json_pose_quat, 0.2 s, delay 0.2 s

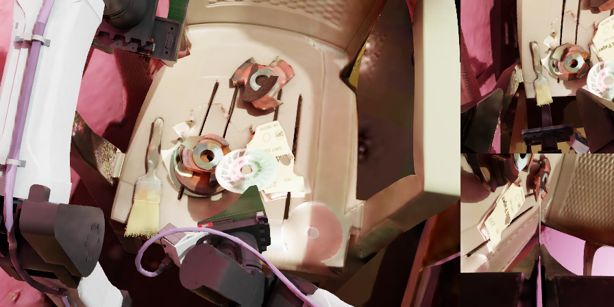R 219 -16 118, 88 20 -43, 41 14 90, 2. L 373 154 266, 40 -8 -91, -18 -98 0, 87. Camera 13 1 801, 37 3 -93, 7 -100 0
{"right": {"position": [0.219, -0.016, 0.118], "rotation": [0.340, 0.512, 0.674, 0.410], "gripper": 0.002}, "left": {"position": [0.373, 0.154, 0.266], "rotation": [0.020, 0.975, -0.088, 0.205], "gripper": 0.087}}

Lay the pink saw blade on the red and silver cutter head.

{"right": {"position": [0.246, 0.035, 0.135], "rotation": [0.318, 0.440, 0.690, 0.479], "gripper": 0.000}, "left": {"rotation": [0.020, 0.974, -0.088, 0.206]}}
